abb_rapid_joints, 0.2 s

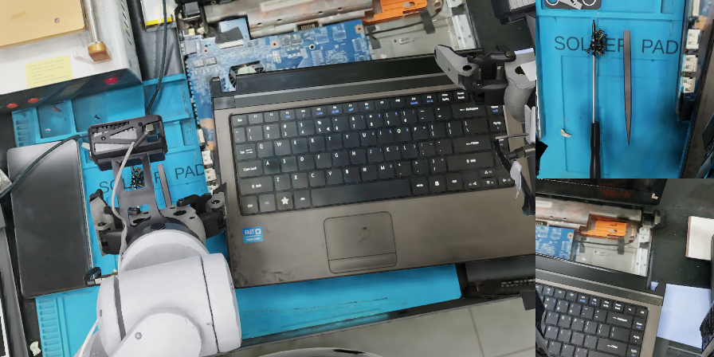R joints -90 -80 93 -126 -78 -3 64, 450 -250 174, 78 10 -61, 13 -99 1, 121. L joints 80 -77 -49 -112 96 42 -83, 360 106 60, 48 8 -87, 3 -100 -7, 121. Camera 239 13 896, 15 -3 -99, -18 -98 0
T_ROB_R: MoveAbsJ [-90.0,-79.6,93.4,-125.6,-77.8,-3.2,64.4], vmax, fine, tool0;
T_ROB_R: g_MoveTo 120.6;
T_ROB_L: MoveAbsJ [79.6,-77.5,-49.3,-111.9,96.3,42.3,-82.8], vmax, fine, tool0;
T_ROB_L: g_MoveTo 120.6;

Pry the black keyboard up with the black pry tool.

T_ROB_L: MoveAbsJ [79.6,-77.4,-49.2,-111.9,96.3,42.3,-82.8], vmax, fine, tool0;
T_ROB_L: g_MoveTo 116.6;
